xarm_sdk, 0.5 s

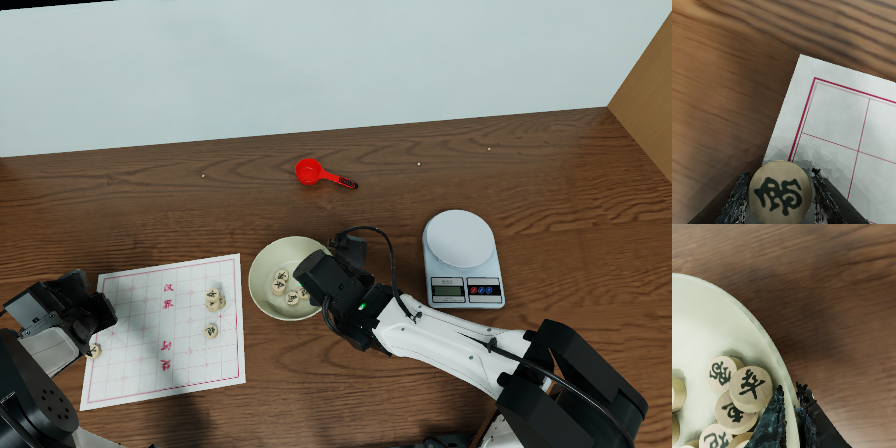R 322 -28 101, 66 9 -74, -14 -96 -24, 8. L 340 463 24, 61 23 -76, 36 -93 0, 25. Camera 23 -15 813, 50 -3 -87, -10 -99 -2
right.set_servo_cartesian([321.6, -28.1, 100.5, -162.3, -38.8, -19.7])
right.set_gripper_position(70)
left.set_servo_cartesian([339.9, 463.1, 23.7, 179.9, -40.5, 20.9])
left.set_gripper_position(229)

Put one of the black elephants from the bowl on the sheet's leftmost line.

right.set_servo_cartesian([321.6, -28.2, 100.4, -162.3, -38.7, -19.7])
right.set_gripper_position(0)
left.set_servo_cartesian([340.5, 463.4, 27.7, 179.9, -41.0, 21.0])
left.set_gripper_position(331)
